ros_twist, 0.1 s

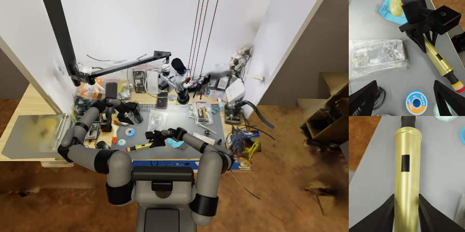R 361 111 20, -23 68 -70, 95 31 -1, 29. L 458 203 173, -18 -64 -75, -96 27 0, 73. Camera -172 -24 1172, 55 -1 -84, 3 -100 3

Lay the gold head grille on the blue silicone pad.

right_twist: {linear: {x: 0.002, y: 0.005, z: 0.014}, angular: {x: 0.00, y: 0.00, z: 0.00}}
right_gripper: {position: 0.000}
left_twist: {linear: {x: -0.005, y: -0.002, z: -0.004}, angular: {x: 0.00, y: 0.00, z: 0.00}}
left_gripper: {position: 0.074}
